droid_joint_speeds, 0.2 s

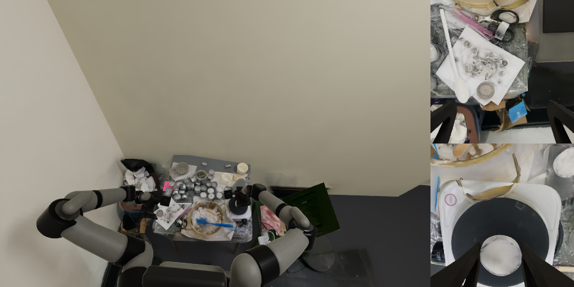R joints -58 46 -75 -84 5 12 -55, 449 -180 88, -4 24 -97, 99 16 0, 39. L joints 19 140 17 -139 52 2 -36, 350 232 155, -1 -30 -95, -100 5 -1, 89. Camera -68 -53 1177, 65 2 -76, 6 -100 3

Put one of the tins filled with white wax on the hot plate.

[0.03, -0.01, -0.01, 0.01, -0.02, 0.00, 0.03, 0.71, 0.00, 0.00, 0.00, 0.00, 0.00, 0.00, 0.00, 0.00]
